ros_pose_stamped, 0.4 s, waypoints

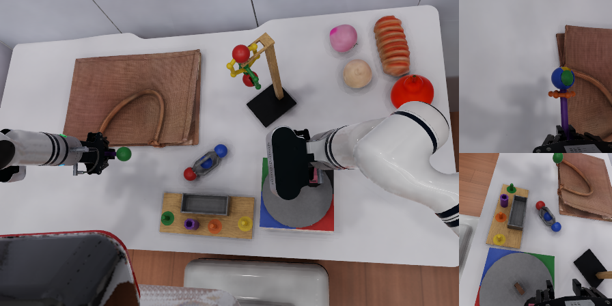R 304 -165 157, 17 41 -90, 97 10 23, 34. L 325 249 117, 20 0 -98, 98 0 20, 9. Camera 134 -204 831, 25 23 -94, 5 -97 -22
right_pose: {position: {x: 0.3044, y: -0.1645, z: 0.1566}, orientation: {x: -0.635, y: -0.738, z: -0.216, w: 0.073}}
right_gripper: {position: 0.0341}
left_pose: {position: {x: 0.3247, y: 0.2488, z: 0.1167}, orientation: {x: 0.703, y: 0.704, z: 0.071, w: 0.073}}
left_gripper: {position: 0.0091}

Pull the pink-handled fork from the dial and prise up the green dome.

right_pose: {position: {x: 0.2792, y: -0.2282, z: 0.1687}, orientation: {x: -0.707, y: -0.680, z: -0.137, w: 0.134}}
right_gripper: {position: 0.0337}
left_pose: {position: {x: 0.3247, y: 0.2490, z: 0.1166}, orientation: {x: 0.703, y: 0.704, z: 0.071, w: 0.073}}
left_gripper: {position: 0.0000}
